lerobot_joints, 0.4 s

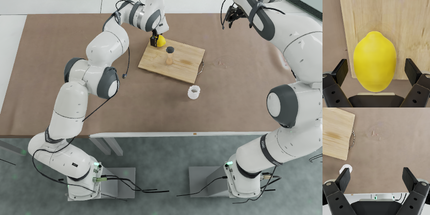R joints 14 -2 -8 -96 -1 93 9, 540 -346 323, -3 -1 -100, -3 -100 1, 88. L joints -30 50 -5 -60 4 114 79, 689 19 51, 6 -4 -100, -93 36 -7, 87. Camera -194 20 1148, 39 -1 -92, -2 -100 1
{"right_j1.pos": 14.0, "right_j2.pos": -1.9, "right_j3.pos": -8.1, "right_j4.pos": -96.2, "right_j5.pos": -0.8, "right_j6.pos": 92.9, "right_j7.pos": 8.9, "right_grip.pos": 100, "left_j1.pos": -30.1, "left_j2.pos": 49.5, "left_j3.pos": -5.1, "left_j4.pos": -59.9, "left_j5.pos": 3.9, "left_j6.pos": 113.8, "left_j7.pos": 79.2, "left_grip.pos": 99}

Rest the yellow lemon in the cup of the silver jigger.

{"right_j1.pos": 14.0, "right_j2.pos": -1.9, "right_j3.pos": -8.1, "right_j4.pos": -96.2, "right_j5.pos": -0.8, "right_j6.pos": 92.9, "right_j7.pos": 8.9, "right_grip.pos": 100, "left_j1.pos": -30.3, "left_j2.pos": 50.1, "left_j3.pos": -4.8, "left_j4.pos": -60.5, "left_j5.pos": 4.3, "left_j6.pos": 115.6, "left_j7.pos": 78.6, "left_grip.pos": 99}
